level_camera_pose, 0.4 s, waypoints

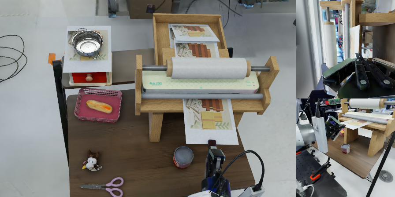R 233 857 401, 5 8 100, 0 100 -8, 2. Camera 1093, 5 84 54, 100 -6 0
R558714350505508600500600492002

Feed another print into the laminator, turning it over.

R556715357502508600500600492000
